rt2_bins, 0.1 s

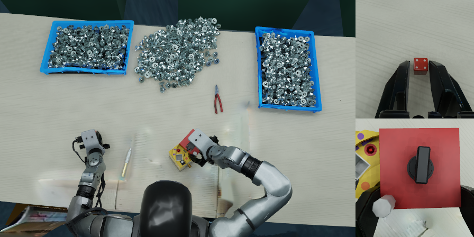R 281 -74 111, 33 38 -86, 77 -64 1, 72. L 328 327 13, 80 29 -53, 34 -94 -1, 20. Camera 42 -8 1158, 31 1 -95, 7 -100 1

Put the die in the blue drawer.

0 128 128 128 128 128 128 157 128 128 128 128 128 128 255
